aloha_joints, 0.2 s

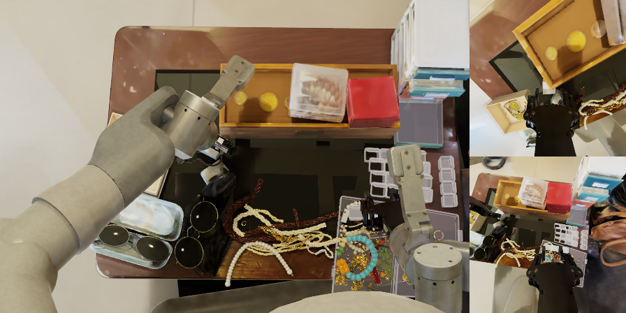R joints 15 66 -74 -130 82 5 -62, 289 -209 172, 58 0 -82, -1 -100 0, 34. L joints -55 15 91 -60 -82 52 16, 454 46 62, 16 -13 -98, -64 -77 0, 54. Camera 133 51 1272, 23 -3 -97, -14 -99 0
[-0.952, 0.267, 1.593, -1.053, -1.427, 0.912, 0.280, 0.78, 0.269, 1.143, -1.290, -2.262, 1.439, 0.085, -1.091, 0.49]

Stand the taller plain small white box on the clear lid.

[-0.943, 0.248, 1.615, -1.007, -1.403, 0.882, 0.244, 0.77, 0.269, 1.142, -1.290, -2.260, 1.438, 0.085, -1.093, 0.49]
